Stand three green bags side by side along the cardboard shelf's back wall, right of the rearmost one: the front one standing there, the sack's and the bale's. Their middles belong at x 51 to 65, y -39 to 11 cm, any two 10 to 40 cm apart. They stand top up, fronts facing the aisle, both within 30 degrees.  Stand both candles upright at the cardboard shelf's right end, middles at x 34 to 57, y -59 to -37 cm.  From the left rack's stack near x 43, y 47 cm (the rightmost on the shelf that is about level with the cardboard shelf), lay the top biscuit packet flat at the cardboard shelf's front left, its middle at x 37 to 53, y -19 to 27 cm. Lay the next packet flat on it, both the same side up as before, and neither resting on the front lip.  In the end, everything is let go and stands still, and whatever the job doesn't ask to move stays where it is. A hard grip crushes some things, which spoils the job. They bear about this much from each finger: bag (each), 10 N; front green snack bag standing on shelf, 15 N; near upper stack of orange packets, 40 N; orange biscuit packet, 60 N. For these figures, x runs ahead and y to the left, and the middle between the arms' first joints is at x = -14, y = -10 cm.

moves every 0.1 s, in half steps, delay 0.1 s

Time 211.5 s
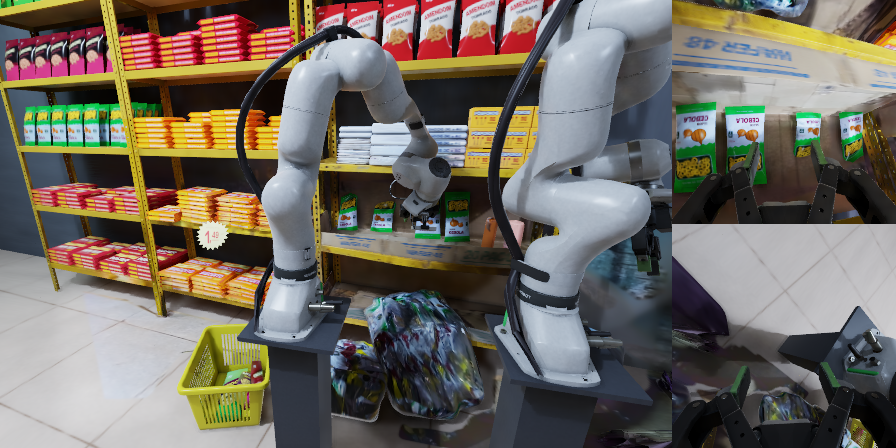C517 R697594427491587451419465453083e624460413 L576594548497570572400497499065e507468457

L409526487471468505500e474490506
L412526479471468505500e471490505
L419526471470470502500e473490504
L424528464469472500500e473492504
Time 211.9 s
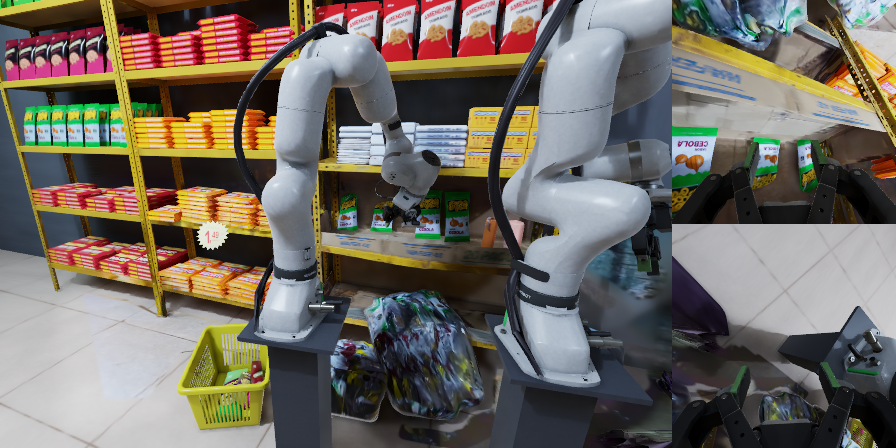C517 R697594427491587451419465453083e624460413 L557599545480582553403492476065e502466459

L430528459468472498500e472492507
L437528453468474498500e474494506
L446526451466476495500e476494505
L451524446467476492500e476494505
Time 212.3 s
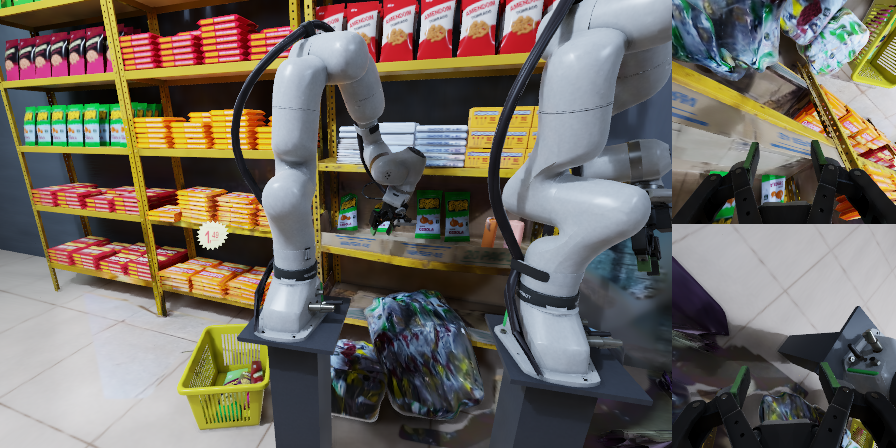C517 R697594427491587451419465453083e624460413 L541606535473593524411485457065e496464460

L457520445469478491500e473494504
L466520445471480490500e478496504
L473518446472480489500e482496504
L480516450474482488500e482498504
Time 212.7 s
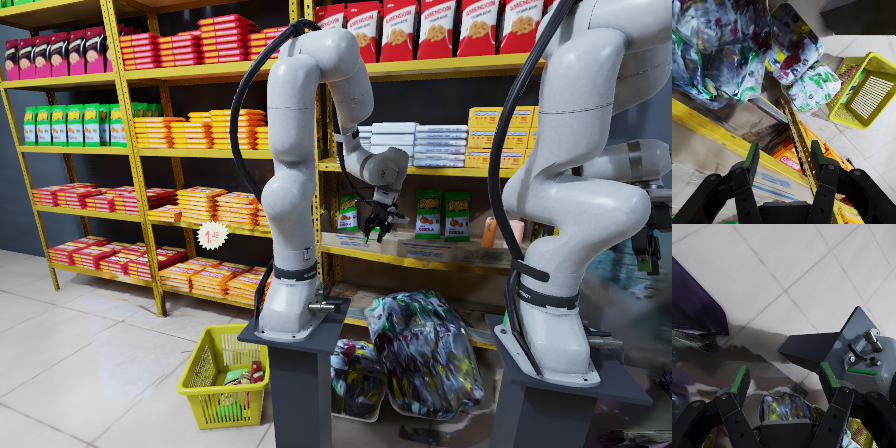C517 R697594427491587451419465453083e624460413 L535609525478597502417482448065e491463461

L485512452476484487500e479496504
L489510456479486488500e484498504
L493508459481488489500e484498504
L497504462483488488500e486498503
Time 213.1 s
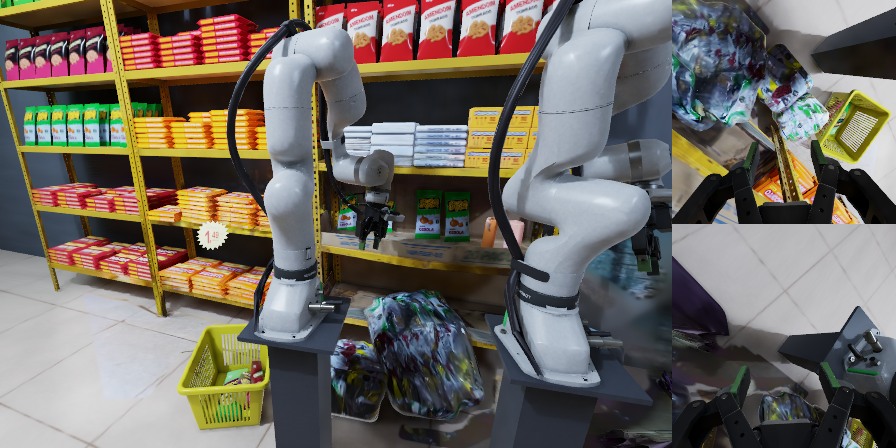C517 R697594427491587451419465453083e624460413 L532612515487598483422480441065e487463462

L497504468484490490500e486498503
L498502474487492491500e488498504
L502502481490494494500e495500503
L501502484494494496500e492500502
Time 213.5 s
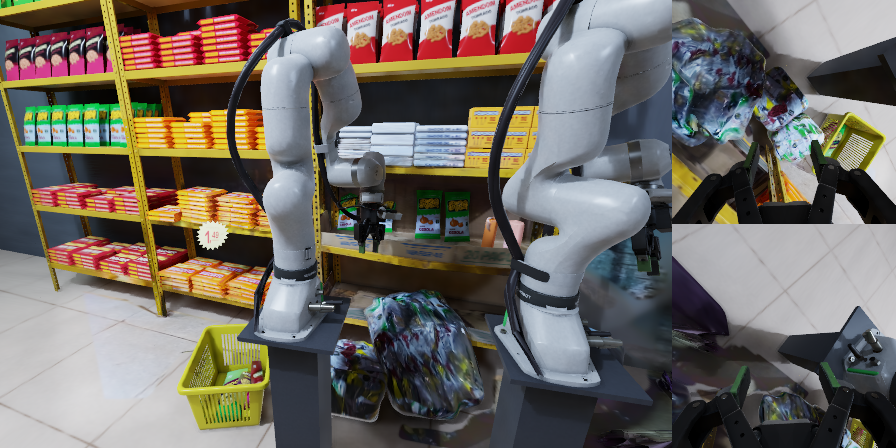C517 R697594427491587451419465453083e624460413 L532613508496596472425479438065e485463462

L498500492e494500501
L500500496e496500500
hold
hold
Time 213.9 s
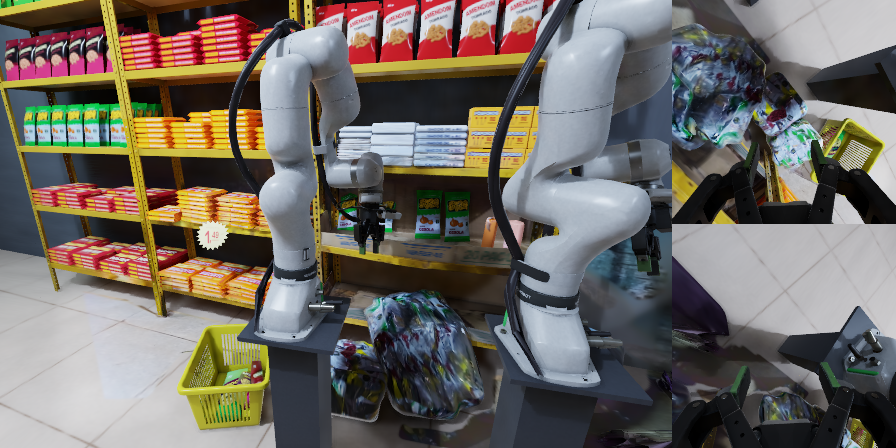C517 R697594427491587451419465453083e624460413 L532613507498596471426479437065e484463463

hold
hold
L481492489486494494487
L465484479472486489487
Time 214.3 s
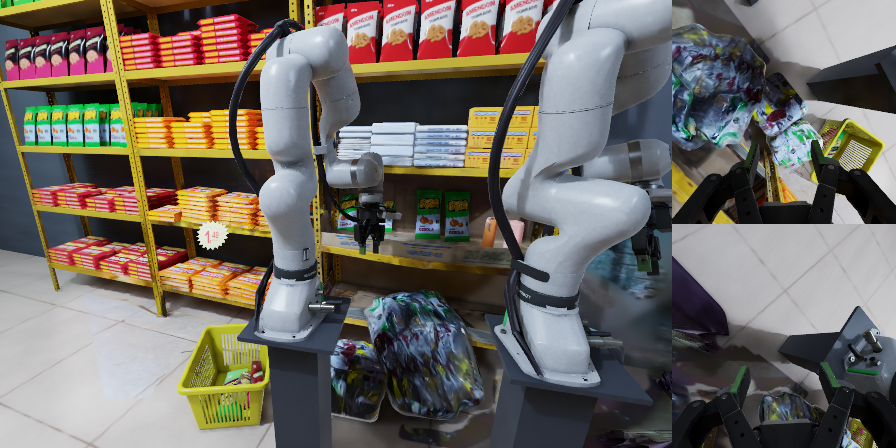C517 R697594427491587451419465453083e624460413 L531613506498595469426478436064e484463463

L458476478465484484477
L461478479469484486487
L461474479470486488475
L451468482470486488485
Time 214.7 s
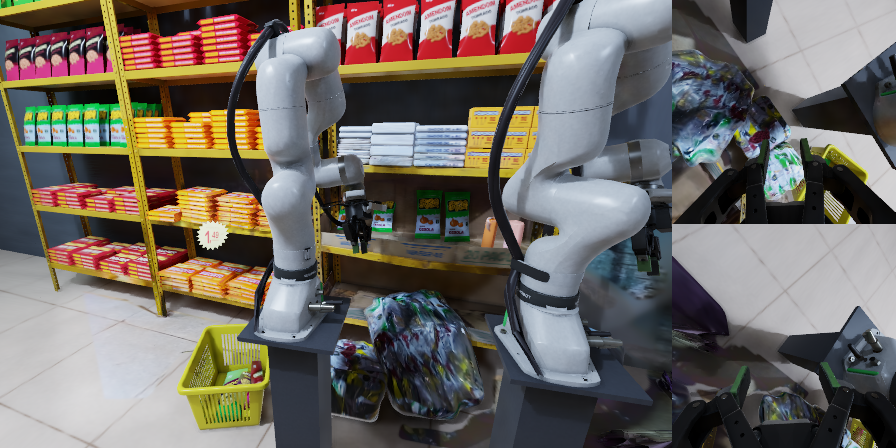C517 R697594427491587451419465453083e624460413 L522608501511585448432469434040e478463465

L445458487467484487474
L445454489467484487483
L444452490468486489478
L444452490468486489487
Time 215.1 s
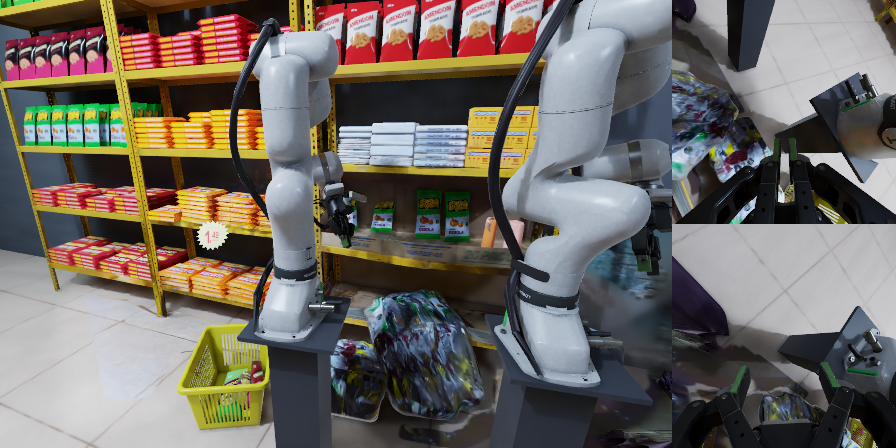C517 R697594427491587451419465453083e624460413 L511599498526569432437459435013e478463466

L439442494470484488489
L433432500471482490500
L433422500470480488500
L428424498468482489500
